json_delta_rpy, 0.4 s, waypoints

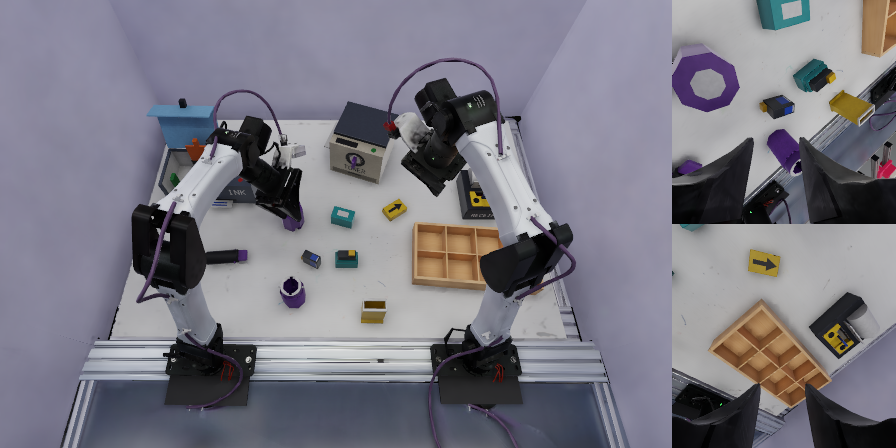R 327 -210 249, 25 0 -97, 72 -67 18, 47. L 311 124 143, 0 -55 -83, -40 -76 50, 47. Camera -150 10 957, 47 1 -88, 0 -100 -1

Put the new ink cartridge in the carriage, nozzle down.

{"right": {"position": {"x": 5.3, "y": 4.5, "z": 10.2}, "rotation": {"roll": 1.8, "pitch": -2.7, "yaw": -0.7}}, "left": {"position": {"x": -21.5, "y": -13.7, "z": -16.1}, "rotation": {"roll": 7.7, "pitch": -4.1, "yaw": -21.1}, "grip": 0.55}}
